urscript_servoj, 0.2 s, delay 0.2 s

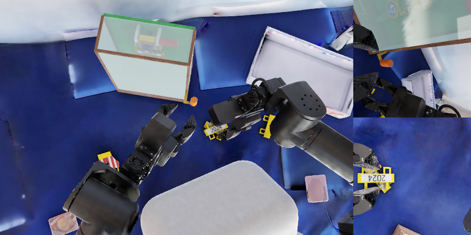R joints -14 -41 42 -111 24 27 75, 311 -109 24, -11 41 -91, 97 25 -1, 33. L joints 11 19 -29 -150 6 74 -6, 340 -13 173, 58 -54 -60, -69 -73 0, 41. Camera 151 33 1132, 18 -3 -98, -15 -99 0
servoj([-0.2431, -0.7102, 0.7377, -1.9354, 0.4229, 0.4640, 1.3050]) # right
rq_move(163) # right
servoj([0.1843, 0.3286, -0.5113, -2.6108, 0.0966, 1.2982, -0.1123]) # left
rq_move(141) # left

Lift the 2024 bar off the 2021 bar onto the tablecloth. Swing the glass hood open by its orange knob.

servoj([-0.2431, -0.7102, 0.7377, -1.9352, 0.4242, 0.4618, 1.3027]) # right
servoj([0.0794, 0.2647, -0.5807, -2.4342, 0.0875, 1.2492, -0.1004]) # left
rq_move(145) # left
